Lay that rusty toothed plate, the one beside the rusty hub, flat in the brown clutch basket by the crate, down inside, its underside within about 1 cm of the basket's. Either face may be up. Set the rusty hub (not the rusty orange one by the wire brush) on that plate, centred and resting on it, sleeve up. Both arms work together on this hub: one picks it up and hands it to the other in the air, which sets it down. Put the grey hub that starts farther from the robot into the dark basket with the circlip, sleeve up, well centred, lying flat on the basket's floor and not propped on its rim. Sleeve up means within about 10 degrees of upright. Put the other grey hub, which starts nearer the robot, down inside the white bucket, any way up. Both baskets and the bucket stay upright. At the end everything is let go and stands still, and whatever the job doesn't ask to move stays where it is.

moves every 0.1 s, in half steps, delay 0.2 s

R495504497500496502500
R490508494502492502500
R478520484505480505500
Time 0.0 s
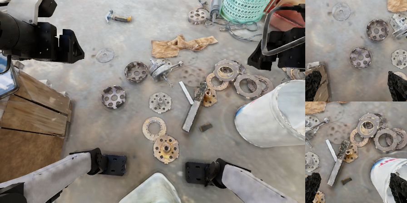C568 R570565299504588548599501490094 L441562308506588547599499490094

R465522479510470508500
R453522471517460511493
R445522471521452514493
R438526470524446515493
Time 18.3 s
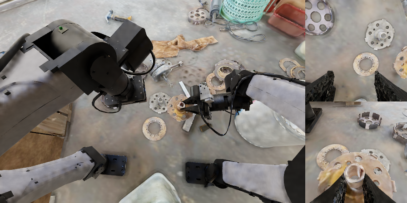C568 R524613292412546508508497600024 L482595289506598517599492515058

R525478585498522509490 L535566484488474509493
R530474602500524510490 L544578476486474509500
R522478583500520510490 L528568480488478509500
R526484582500522510490 L532568477487476507493
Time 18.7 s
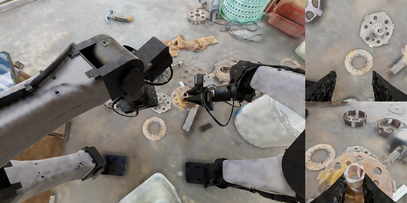C568 R528612302413547516517499599024 L490602286504599513597493523052

R530490583500524510490 L539570473485476507493
R540492598503526512490 L548580467481476508500
R546498598506526509490 L544586466481476508500
R542500589506522509490 L532580470485478507500
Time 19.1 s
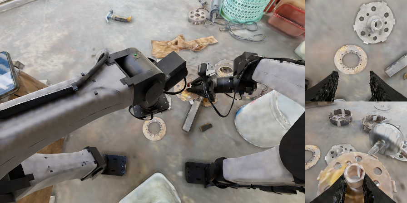C568 R532613312415548523527501596024 L498609284503600509595494531046

R535500576508518508490 L523574475487480507500
R529496565508514508490 L514566479487484507500
R522492555510512508490 L506562482490488508495
R519490549510510508490 L496558482492490510495
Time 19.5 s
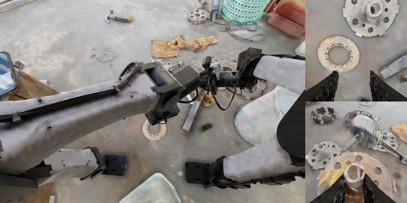C568 R538616321418548531536502593024 L506617281504600504592495539046

R516488544510508508490 L492556481492494512500
R513488540510506508490 L488554482492494512500
R512486538510506508490 L486552485492496512500
R512484536510504506490 L484548483492496512500
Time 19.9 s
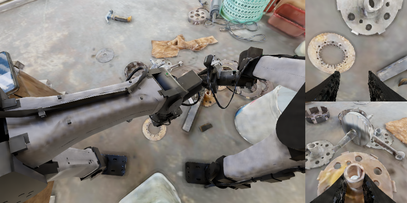C568 R540618324419547534540503592024 L508621280505600503591494542042

R510482535510504506490 L482548483493496514500
R509482531510502506490 L480550484493496514500
R506482527510502506490 L480548484493498514500
R506482527510502506490 L478544482493498514500
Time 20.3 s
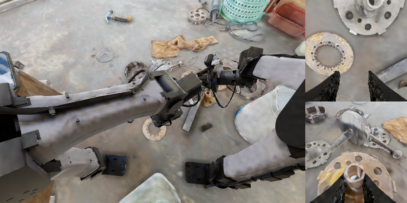C568 R541618325419547535541503591024 L509623280506600503590493543042

R506484527510502506490 L478538484493498514500
R505484523508502507490 L478536482493498514500
R503486516508502507490 L476534483493498514500
R499490506503500505490 L476534483493498514500
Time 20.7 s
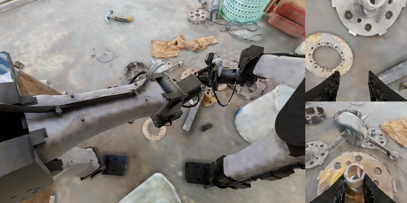C568 R542617327419546536541501591024 L509624280506600503590493543042

R498494502 L479530486493498514500
L488516490496500509500
L493506495
L493500497
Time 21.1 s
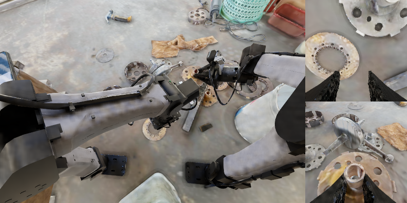C568 R542616329418543538542500591024 L507628279502600499590499544042

L493500497
L493500497
L496498499
L496498499
L496498499
L496498499
L496498499
L496498499
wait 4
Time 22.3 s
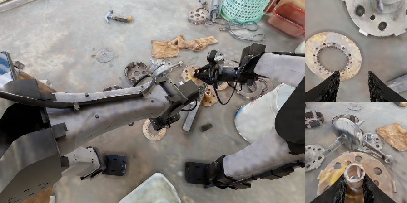C568 R542616329418543538542500591024 L507629278500600499590500544042

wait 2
L502504502
L502510502
L504522499
L504532499
L509530502
L516530507
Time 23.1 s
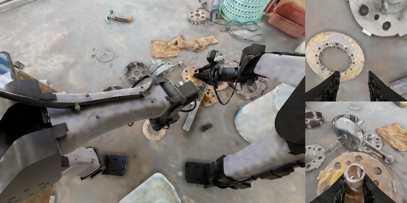C568 R542616329418543537542500591024 L505630277499600498590502544042

L518530508505500495500
L518528508505500495500
L518528506505500495500
L518526508505500495500
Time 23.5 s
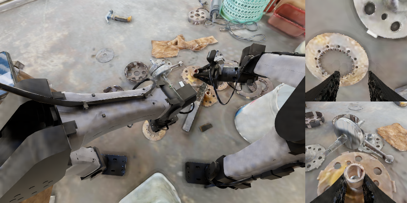C568 R542616329418543537542500591024 L505633276498600497590503544042

L516524509505498495500
L516522509505498495500
L516520509505498495500
L516518509503498495500
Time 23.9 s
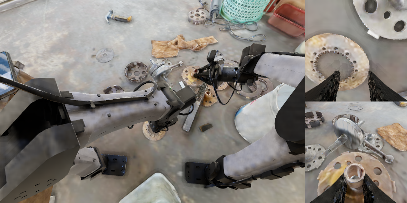C568 R542616329418543537542500591024 L505635276498600497590503543042

L514518509
L514518509
L514516507503500495500
L514516507503500495500
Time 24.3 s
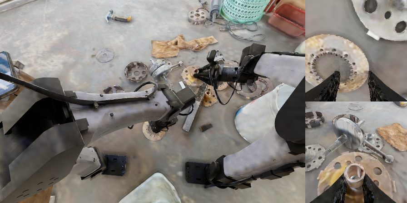C568 R542616329418543537542500591024 L505636276498600497590503543042

L512516508
L514514507
L512514508
L512514508
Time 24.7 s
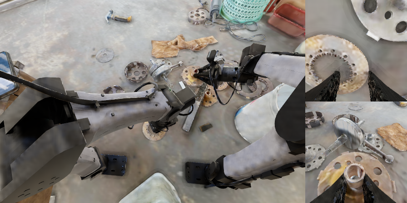C568 R542616329418543537542500591024 L505637276498600497590503544042

L511510506
L509506504
L507506505
L507506505
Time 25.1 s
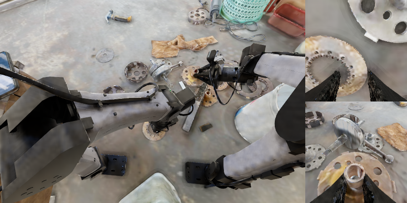C568 R542616329418543537542500591024 L506638277499600498590502544042

L507506505
L507506505
L507506505
L507506505
L507506505
L507506505
L507506505
L507506505502500498494
L507506505502500498494
L505506503502500498488
L502506502502500500488
L500504500500500502488
L496502499500500502488
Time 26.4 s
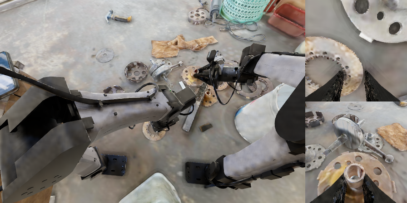C568 R542616329418543537542500591024 L507638277501600499590500544030

L498502498500500502488
L498502498500500502494
L496502499500500502494
L498494498500500502494
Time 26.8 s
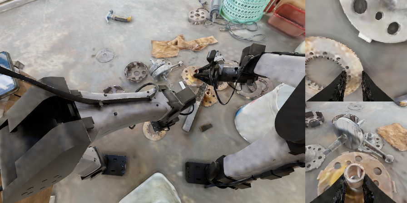C568 R542616329418543537542500591024 L507638278501600499590499544024

L498484498500500502504
L496456499500498502500
L496428499500496500500
L486400509503492497500
L478376521507486492500
L457382538508482488500
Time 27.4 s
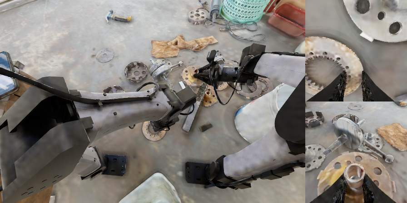C568 R542616329418543537542500591024 L507636277500600498590501544024

L438400552508480488500
L433426549506482490500
L434442545506488490500
L434450545506494490500
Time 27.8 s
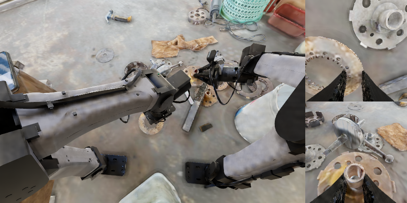C568 R542616329418543537542500591023 L502625284505600502584495553024

L427456549506494490500
L445462530504498491500
L449464528504500489500
L448462534507500486500
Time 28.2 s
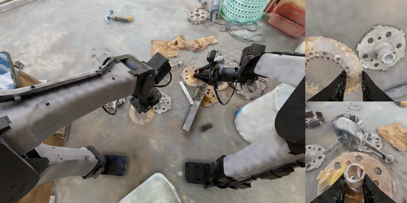C568 R542616329418543537542500591023 L491622294507600506578491562024

L441458548509496484500
L455458538509498486500
L462458541511500485500
L463456547513500483500
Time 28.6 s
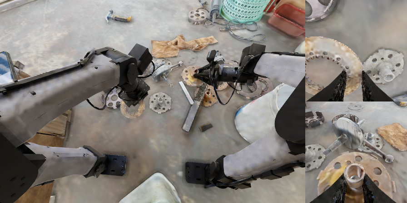C568 R542616329418543537542500591023 L481621301508600506574490567024

L459456554515498482500
L468456552517500484500
L482458549517504484500
L488460548517504484500
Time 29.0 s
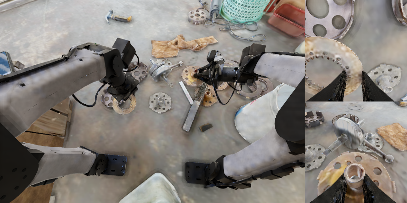C568 R542616329418543537542500591023 L472621305510599506570489571024

L487462546517502486500
L489466543515502486500
L494468540514504489500
L498468537514504489500
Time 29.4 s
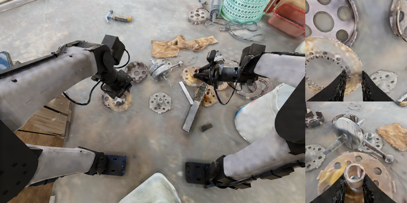C568 R542616329418543537542500591023 L468621309512599508568486572024

L497470535514506489500
L497470533514506489500
L497474531514504491500
L498474529512504491500
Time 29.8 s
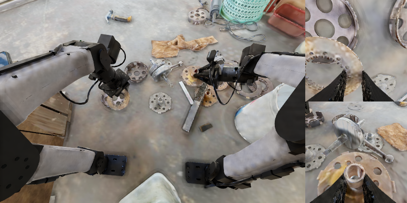C568 R542616329418543537542500591023 L465622310514599509567484573024

L504474526512504491500
L505474521510504492500
L507472521510504492500
L506472519510504492500
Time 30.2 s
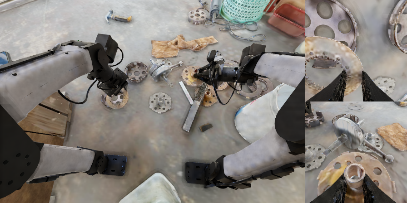C568 R542616329418543537542500591023 L464622312514599510567483573024

L506472519510504492500
L506470519510504492500
L506472519511504494500
L506474517511504495500
L505480511507502496500
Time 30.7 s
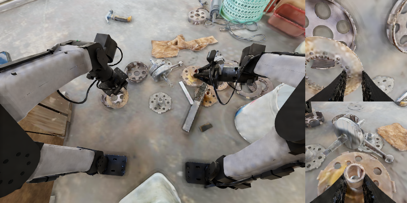C568 R542616329418543537542500591023 L464622313516598510567482572024

L501484506506500499500
L501486504
L500490502
L498492500
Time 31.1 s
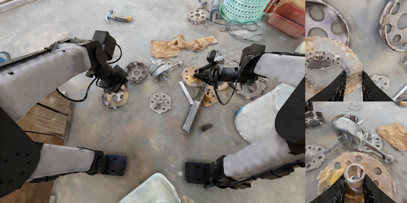C568 R542616329418543537542500591023 L465620314518598512568479570024

hold
hold
hold
hold
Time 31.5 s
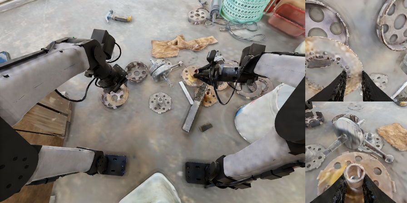C568 R542616329418543537542500591023 L465619314518597514568477570024

L490502502
L483504508500500500500
L472508512
L468512515502502498500
L472518514
L480524512
L492524508
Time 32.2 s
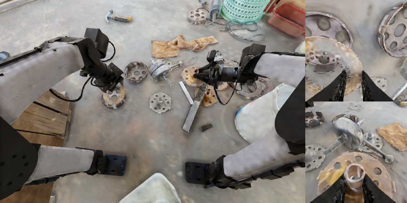C568 R542616329418543537542500591023 L460618316518597516566476571024

L495530505
L495536503496504499500
L497536503
L498540498493502497500
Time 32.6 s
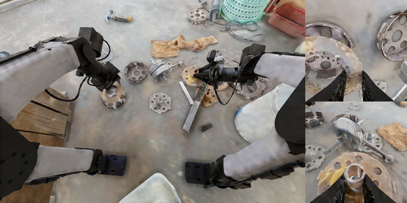C568 R542616329418543537542500591023 L458618318518597518566474570024

L499544494491502498500
L498546492491502498500
L497550488489504498500
L499550486489504498500
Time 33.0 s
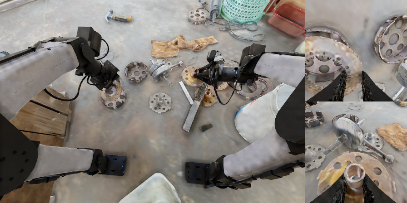C568 R542616329418543537542500591023 L457618320518596521566472570024

L501550485487504499500
L503548485487502499500
L503546485487502499500
L503544485489502498500
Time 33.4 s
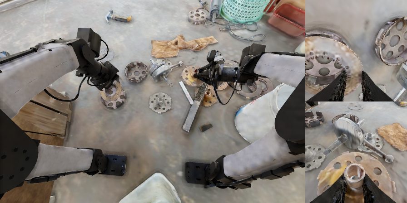C568 R542616329418543537542500591023 L456620320518596521566472569024

L502546483489502498500
L502544483487502499500
L502542483487502499500
L503540485489502498500
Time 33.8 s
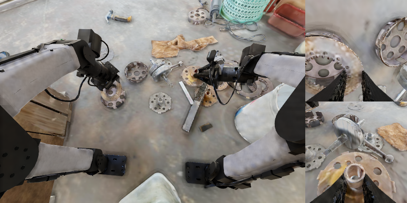C568 R542616329418543537542500591023 L456620320518596521566472569024

L503540485489502498500
L503534485489502498500
L502520489494502499500
L502506498
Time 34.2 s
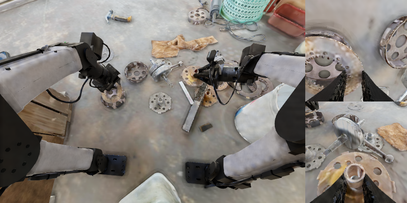C568 R542616329418543537542500591023 L456624319519597518567474570024

hold
hold
hold
hold
